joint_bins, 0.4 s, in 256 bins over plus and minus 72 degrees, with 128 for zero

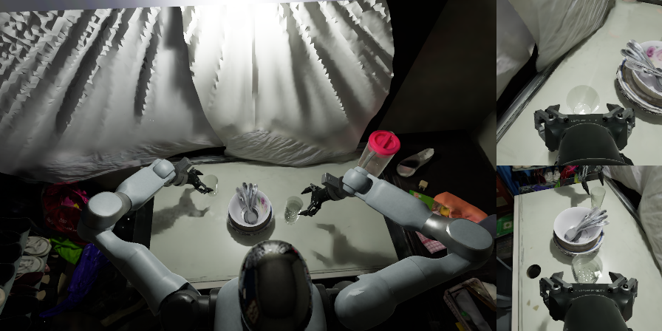R joints 48 24 -98 109 59 -26 -42, 428 -176 193, 13 55 -82, 97 -25 -1, 95. L joints 141 42 -67 -78 -80 12 34, 596 224 108, 29 -50 -81, -86 -50 0, 99. Camera -107 46 1352, 54 -1 -84, -4 -100 -1

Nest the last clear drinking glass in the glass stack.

131 126 128 128 127 127 125 240 131 130 127 129 127 127 126 150
